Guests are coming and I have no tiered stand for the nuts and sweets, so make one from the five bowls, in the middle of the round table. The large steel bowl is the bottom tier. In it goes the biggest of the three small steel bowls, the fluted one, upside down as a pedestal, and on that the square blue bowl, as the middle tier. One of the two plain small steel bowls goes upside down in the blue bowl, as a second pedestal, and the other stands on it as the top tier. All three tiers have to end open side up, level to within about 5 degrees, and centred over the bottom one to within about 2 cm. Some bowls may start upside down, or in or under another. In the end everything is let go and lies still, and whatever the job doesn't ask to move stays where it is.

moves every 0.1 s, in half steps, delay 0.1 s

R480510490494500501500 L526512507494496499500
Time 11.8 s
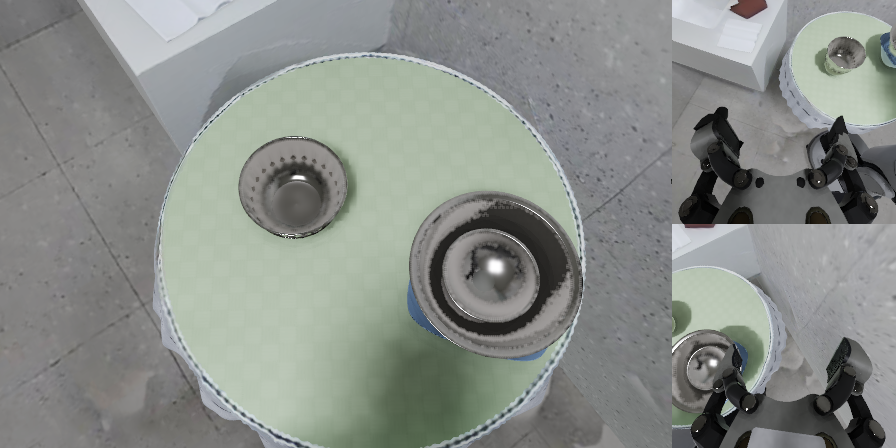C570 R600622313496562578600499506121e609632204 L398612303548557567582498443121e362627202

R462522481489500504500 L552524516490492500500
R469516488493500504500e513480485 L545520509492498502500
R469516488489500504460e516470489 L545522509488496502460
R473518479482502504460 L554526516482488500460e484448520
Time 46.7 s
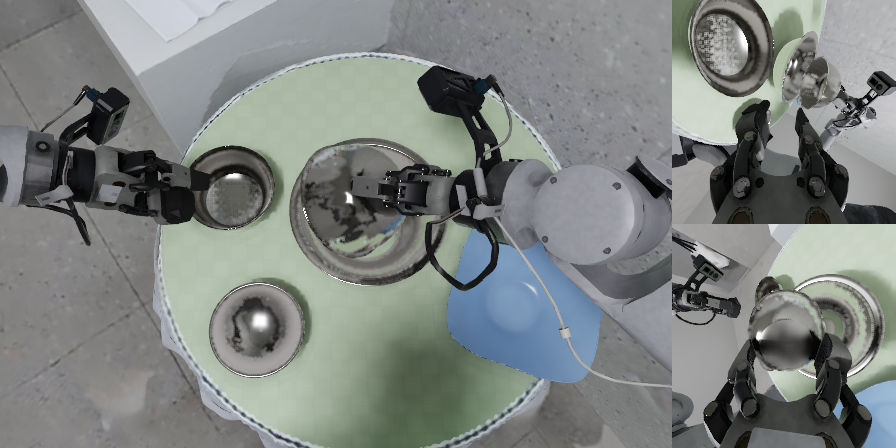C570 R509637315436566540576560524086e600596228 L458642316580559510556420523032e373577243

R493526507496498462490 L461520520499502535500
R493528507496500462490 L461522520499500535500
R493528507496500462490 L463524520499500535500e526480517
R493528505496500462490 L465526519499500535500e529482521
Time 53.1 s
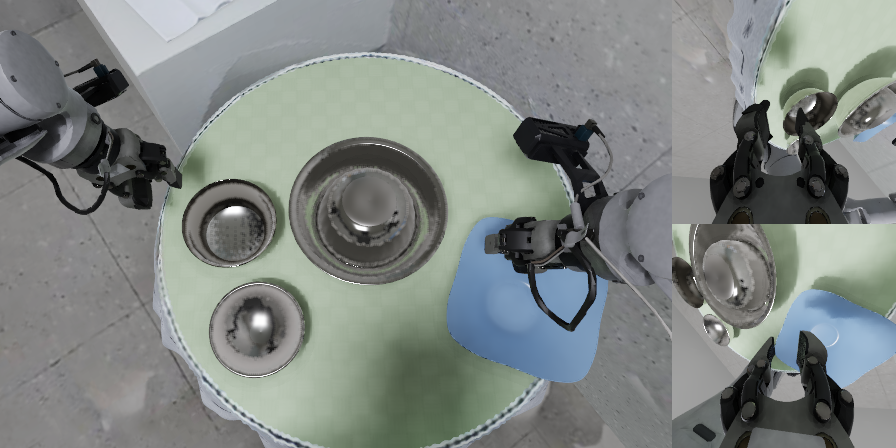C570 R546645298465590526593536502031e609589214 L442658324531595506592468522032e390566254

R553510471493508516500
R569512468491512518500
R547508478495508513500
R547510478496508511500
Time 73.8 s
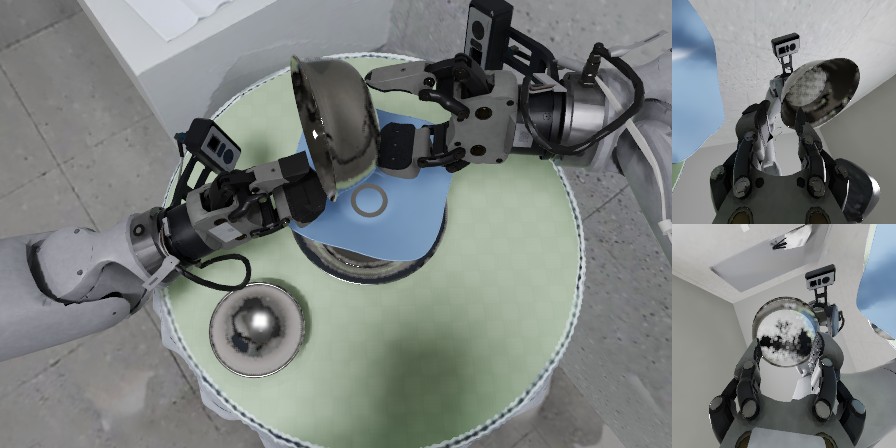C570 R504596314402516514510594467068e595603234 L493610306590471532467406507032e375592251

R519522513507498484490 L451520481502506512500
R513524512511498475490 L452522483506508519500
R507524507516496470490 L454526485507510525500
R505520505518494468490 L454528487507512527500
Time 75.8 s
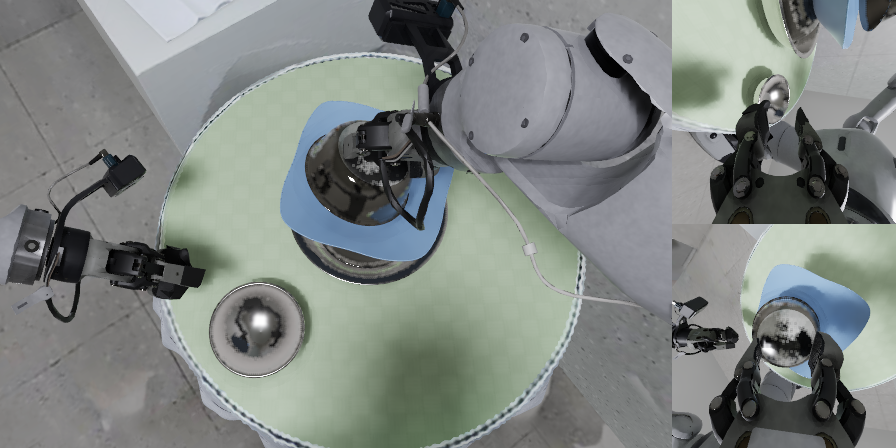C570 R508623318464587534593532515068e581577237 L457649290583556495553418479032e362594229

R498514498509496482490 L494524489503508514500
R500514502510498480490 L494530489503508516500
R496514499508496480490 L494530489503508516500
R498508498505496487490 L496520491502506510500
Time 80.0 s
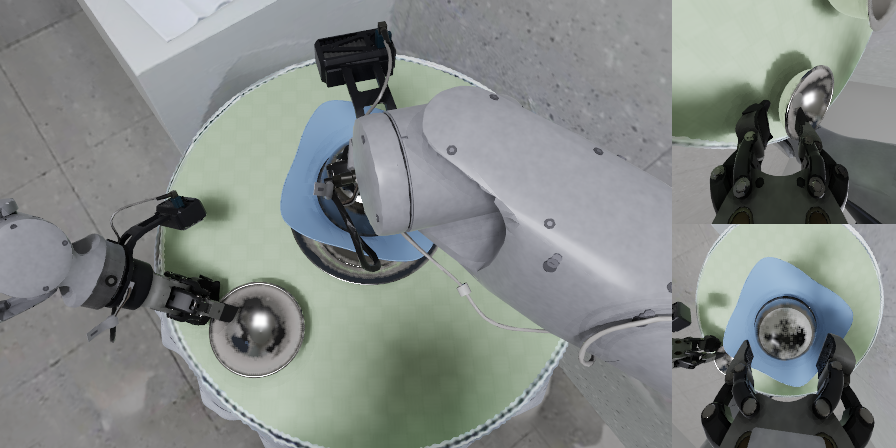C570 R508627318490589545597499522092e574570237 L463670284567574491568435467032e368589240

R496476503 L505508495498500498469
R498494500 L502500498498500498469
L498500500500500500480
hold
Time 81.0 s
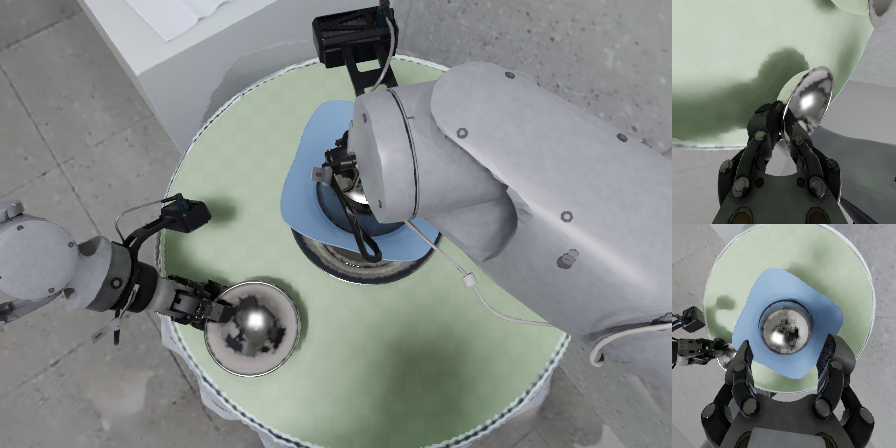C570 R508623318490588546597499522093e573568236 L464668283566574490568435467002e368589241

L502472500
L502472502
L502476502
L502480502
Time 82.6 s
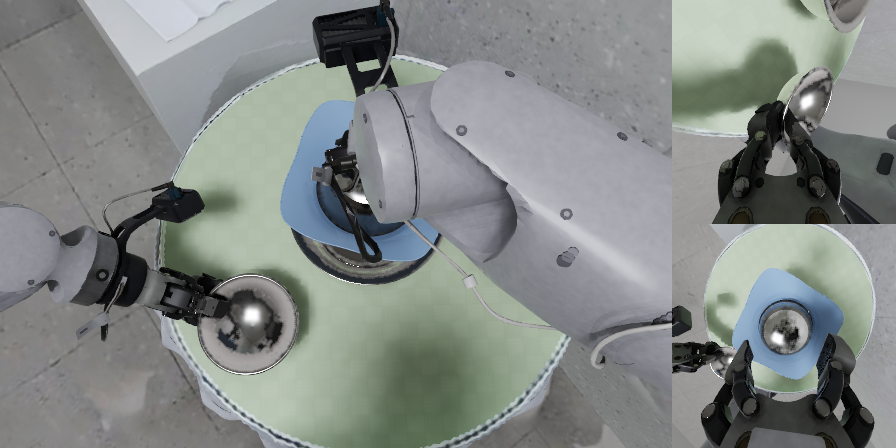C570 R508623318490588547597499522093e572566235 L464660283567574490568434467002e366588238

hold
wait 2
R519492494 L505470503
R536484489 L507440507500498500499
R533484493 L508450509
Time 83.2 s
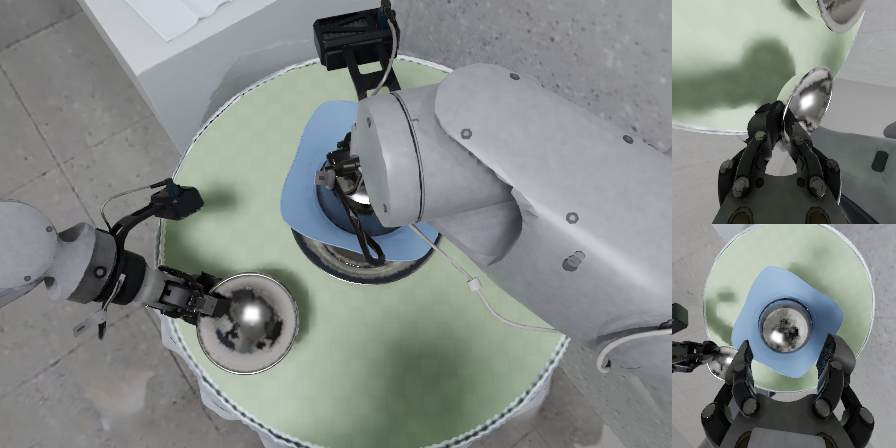C570 R509622317490588546597499523093e574566235 L464657283567574490568434468002e366588238

R537488493 L510452510502498498499
R547492489 L512442510498496500499
R553492491 L515434515
R555494491 L518436519502498500499
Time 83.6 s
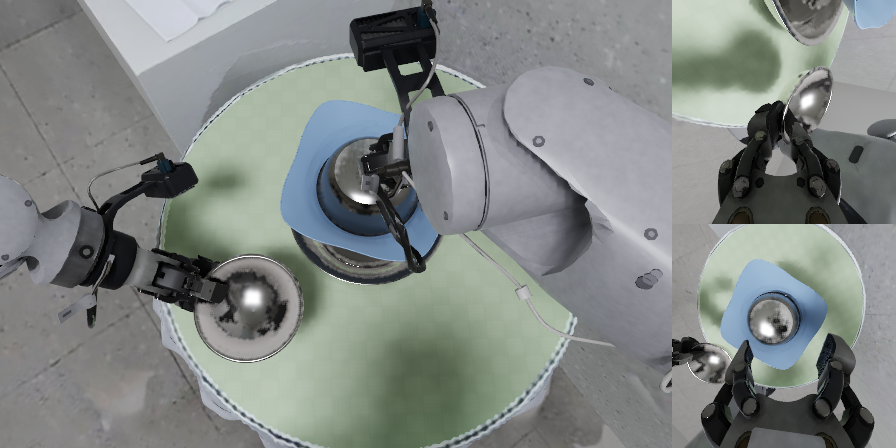C570 R517620316490588546597499523093e580565231 L466645285567573491568434470002e367586237

R559498488 L521436522502496500499
R561498490 L521436524
R561500490502502502500 L526440527502496500499
R561500490 L531442533
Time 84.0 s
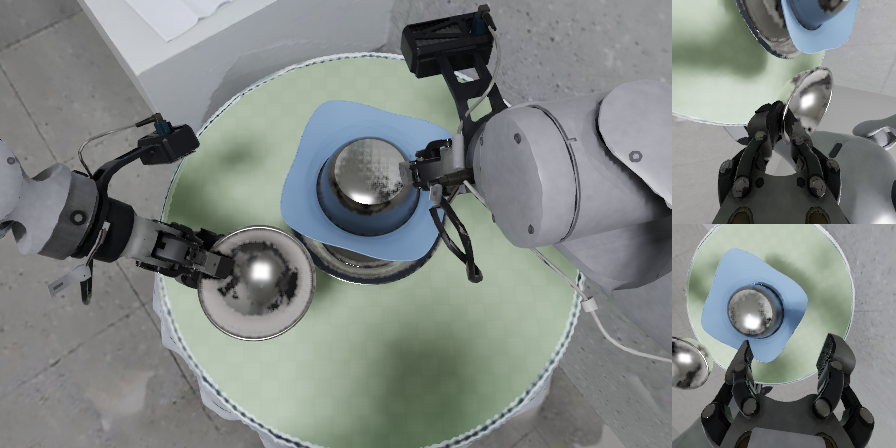C570 R528619313490588547597499523093e587566225 L471633290568573493569433471002e370581240

R561502488502502502500 L531446534500496500499
R561502490505502503500e549528470 L535452540500496502499
R561504490507500503500e553532467 L539458543500496502499
R557504489505500503500 L541462541502496500499
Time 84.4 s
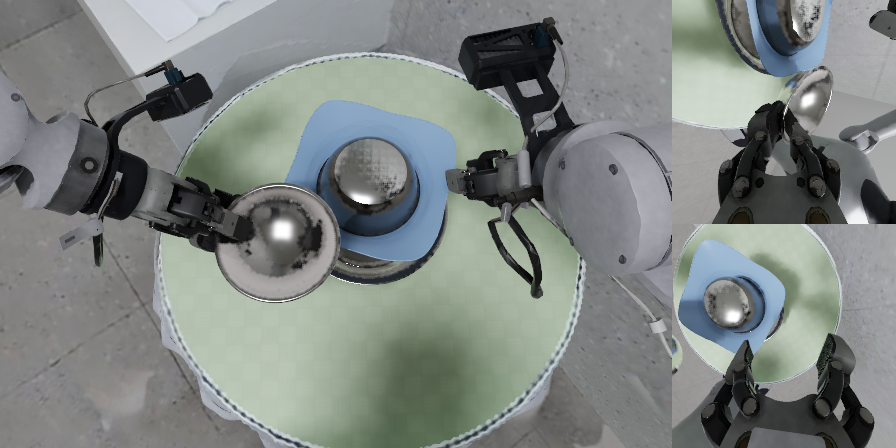C570 R539620311489586549597499523093e596569219 L477622297568573495570433473002e376574245

R557504489507502503500 L544472544500496500499
R559504490507502503500 L547480550500496500499
R557504491505500503500 L547486550500496502499
R555504491505502503500 L547496550500496502499
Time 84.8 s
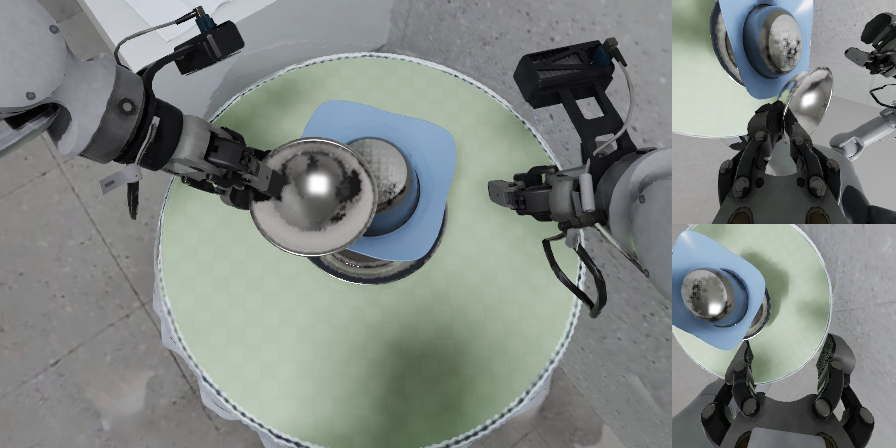C570 R550621309488584553597500523093e604573212 L486616306569573497570433475002e385569252

R551504492506502501500 L549502549500496500499
R541504492 L541506543
R535502493502502502500 L533514534500496500499
R532502496502502502500e518524480 L528518529
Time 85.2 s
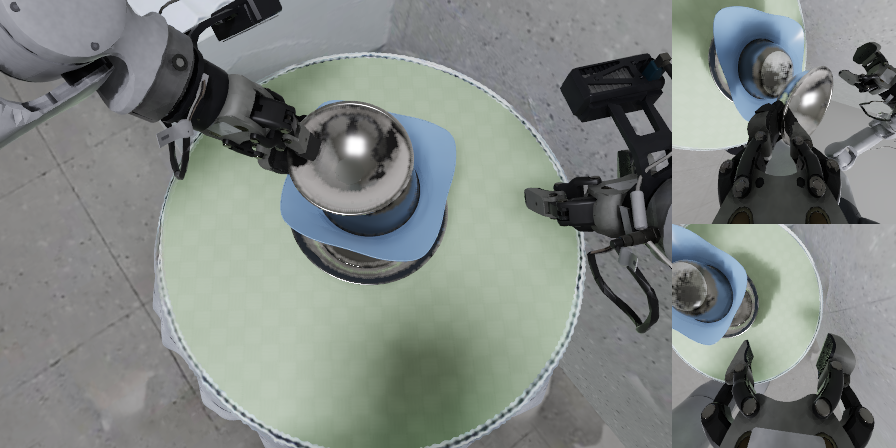C570 R558622308487582555597499523093e608577206 L494615315569573499570433477002e395567259

R530502496e517522482 L523520522
R520502496502500502500 L518514517500498500499
R518500496 L513514512
R516500497 L510516508
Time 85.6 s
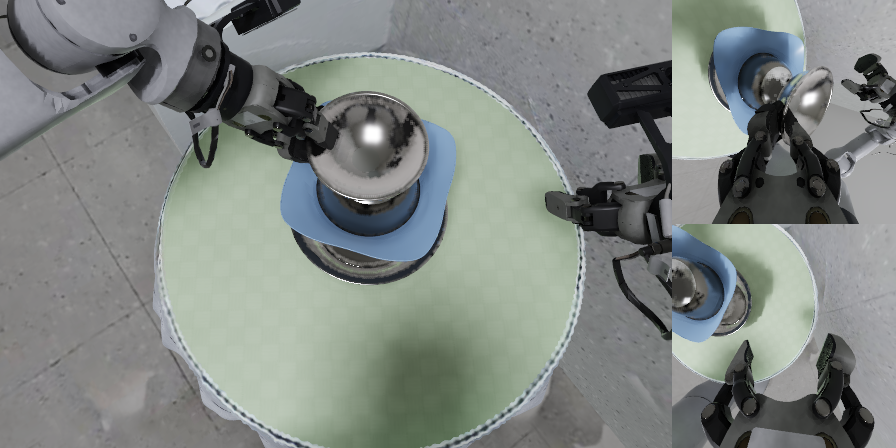C570 R563622307487581557597499523093e611580204 L498618319569573500571433478002e400568262

R514500497502500502500 L507516507
R514500497 L507514507
R514500497 L505514507498498500499
R512500500 L505514505
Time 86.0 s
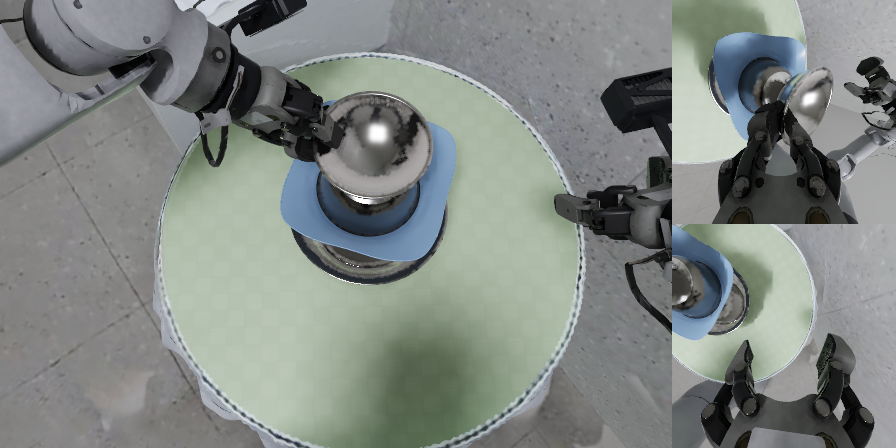C570 R565622307486581558597500523093e612581202 L499620320569572500571433478002e401569263

R512500500 L505514505
R512500498 L503512504
R510500500 L502508502
R506500501 L500506502
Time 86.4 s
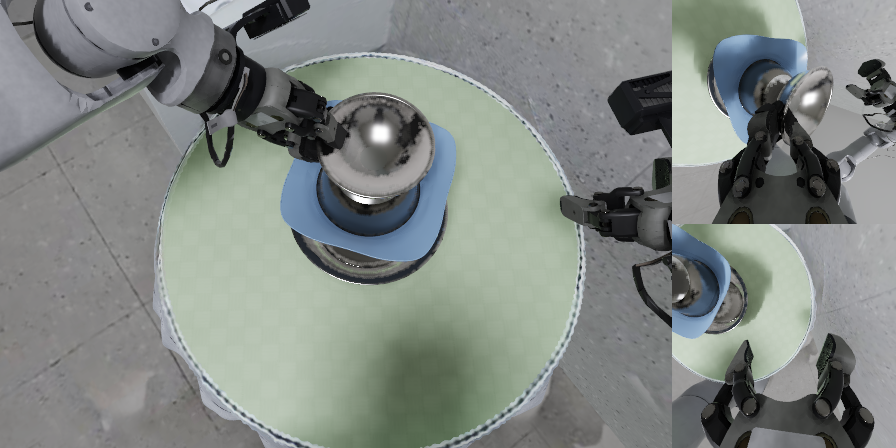C570 R566622306486581558597500524093e612581201 L500622321569572500571432479002e402570263

L500506502
L500506502
L500506500
hold
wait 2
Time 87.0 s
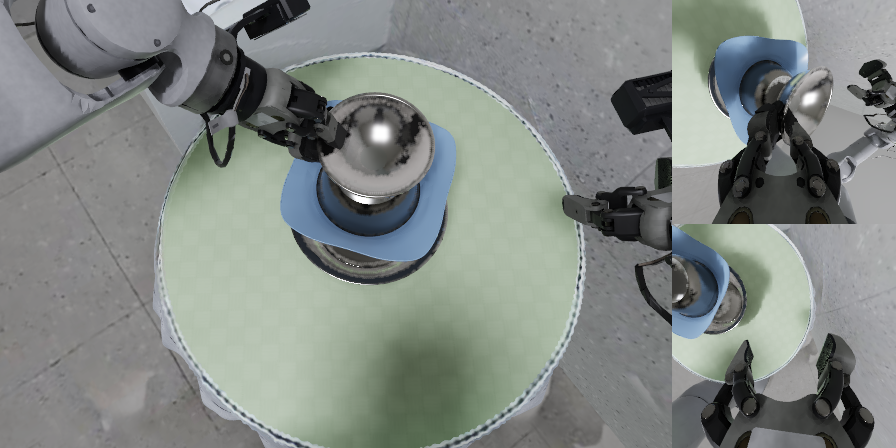C570 R567622306486581558597500523093e612582201 L500622321569572500571433479002e402570264

hold
L500504500
L500508500
L500512500
L500510498
L500510498498500500499
L500510500
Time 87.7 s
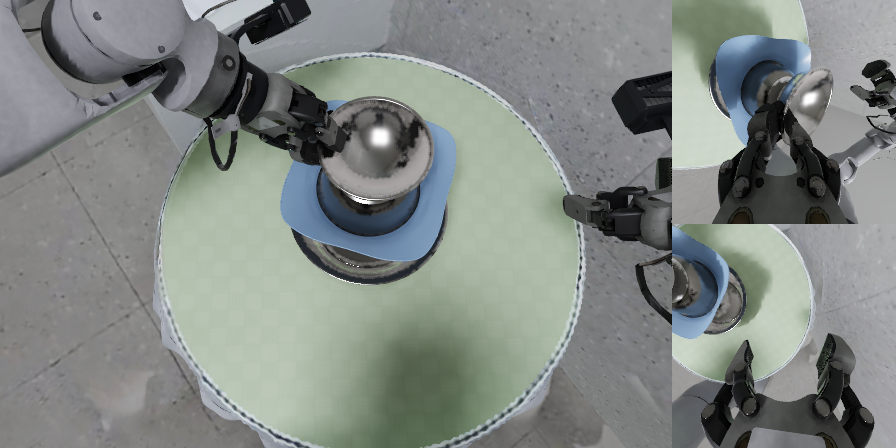C570 R567622306486581558597500523093e612582201 L500624321569573500571433479002e402570264

L500510500
L500508500
L500500500
hold
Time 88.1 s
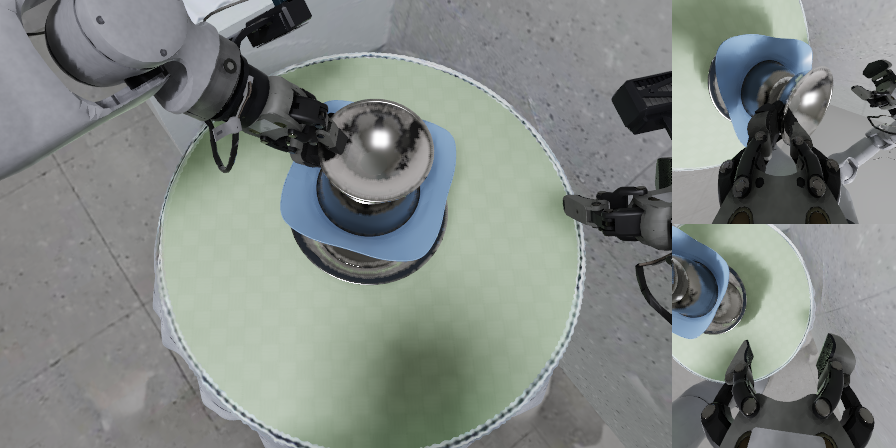C570 R567622306486581558597500523093e612582201 L500625321569572500571432479002e402571264

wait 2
L500502500500500500527
L500502500500500500527
L500500500500500500521
L500500500500500500505
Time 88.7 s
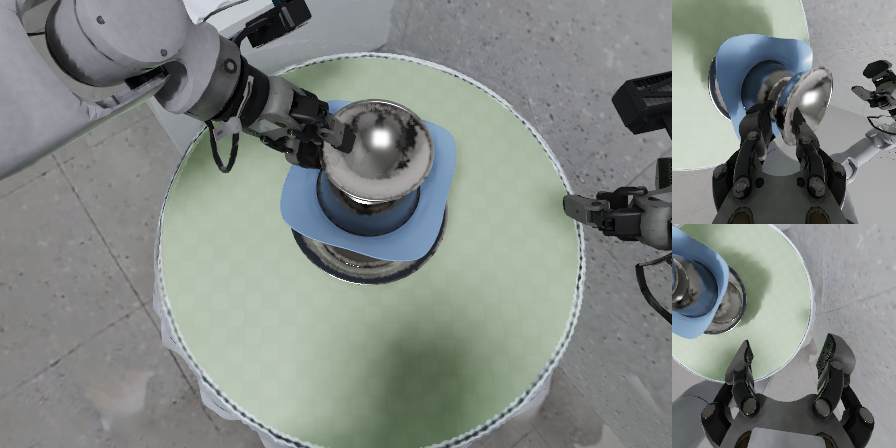C570 R567622306486581558597500523093e612582201 L500625321569572500571432480025e402571264

hold
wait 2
L488488502
L478474504
L459452508
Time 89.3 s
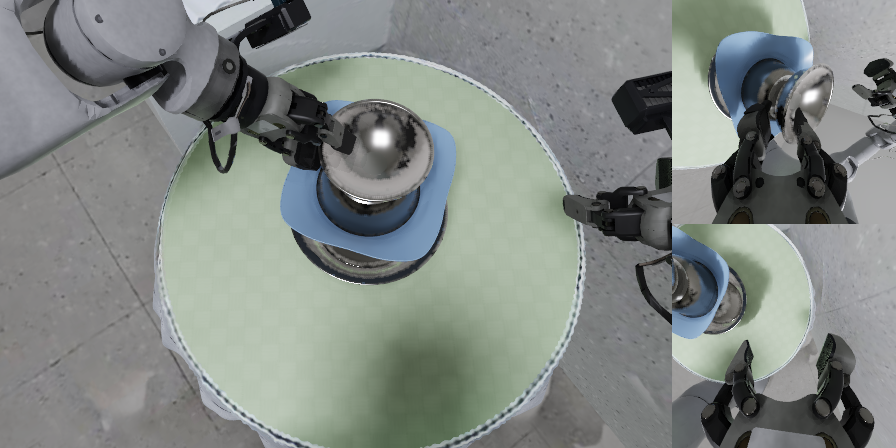C570 R567622306486581558597500523093e612582201 L499624321569573499571433479028e401570264

L445438513
L435424509
L429416502
L424410497
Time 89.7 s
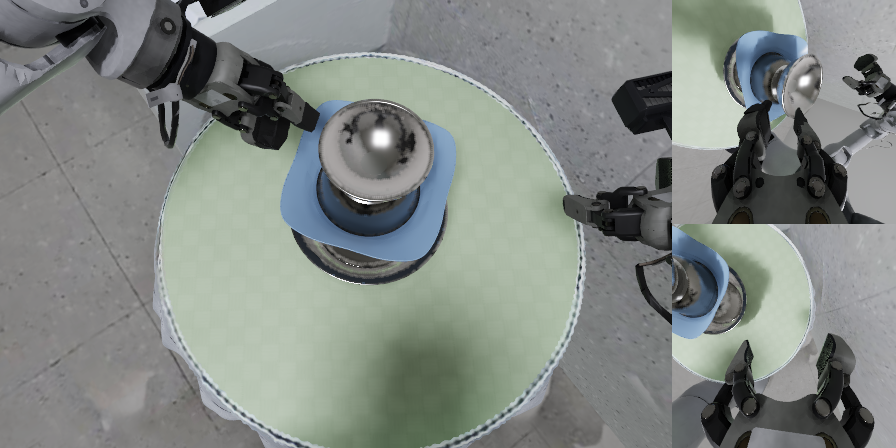C570 R567622306486581558597500523093e612582201 L489613321568573498571433479028e397567260

L424410497
L453444499
L482478504
hold
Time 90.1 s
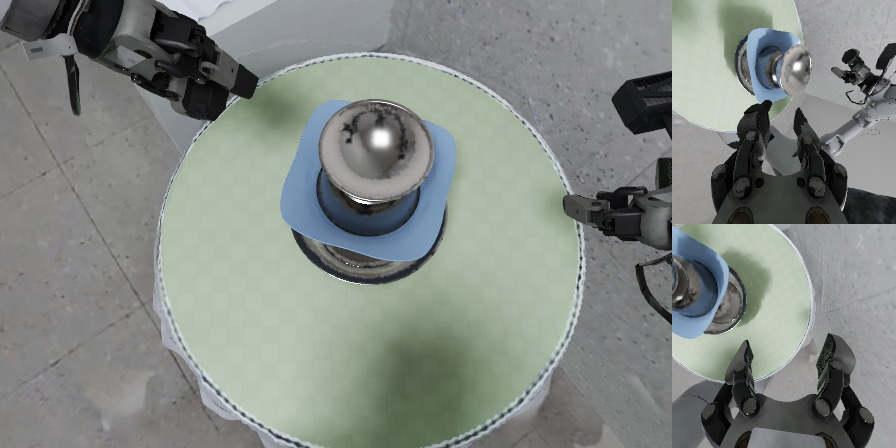C570 R567622306486581558597500523093e612582201 L478599321569572499571432479028e392564254

hold
hold
hold
hold
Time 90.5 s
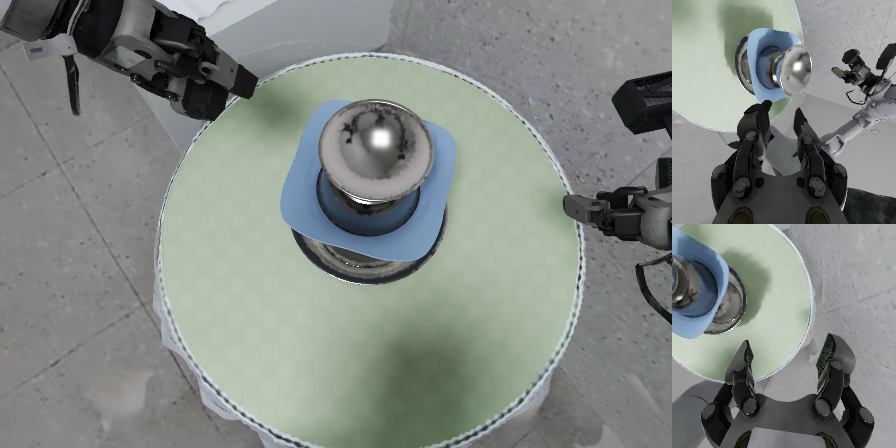C570 R567622306486581558597500523093e612582201 L477599321569572499571432479028e392564254

hold
hold
hold
hold
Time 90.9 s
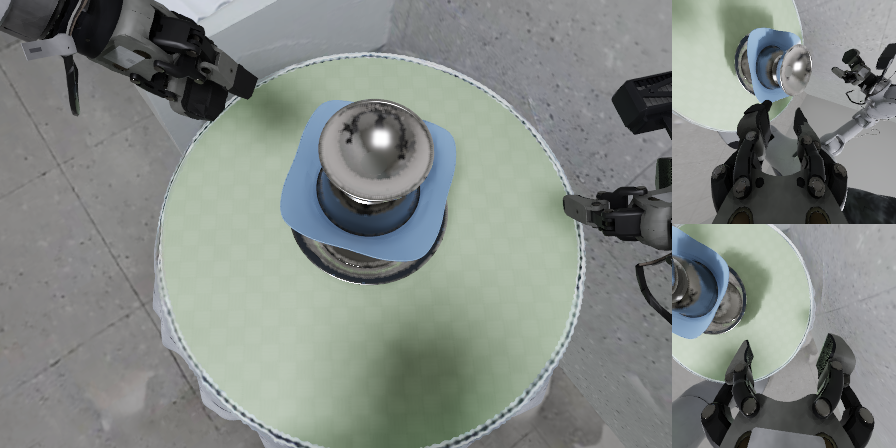C570 R567622306486581558597500523093e612582201 L477599321569572499571432479028e392564254

hold
hold
hold
hold
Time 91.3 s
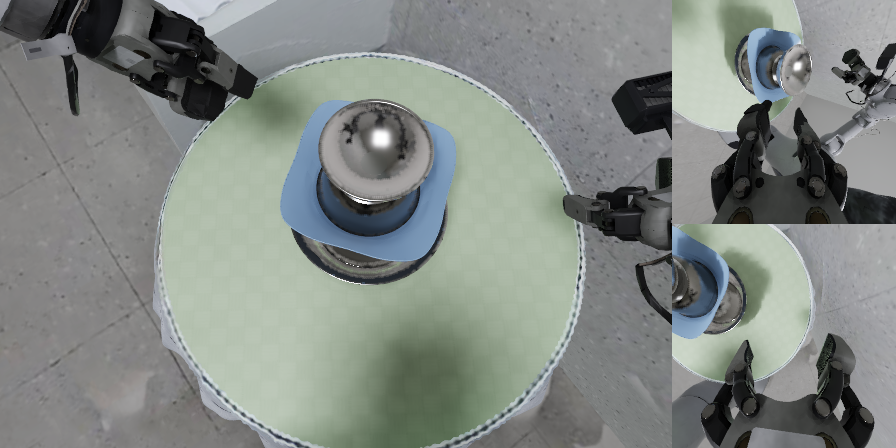C570 R567622306486581558597500523093e612582201 L477599321569572499571432479028e392564254

done
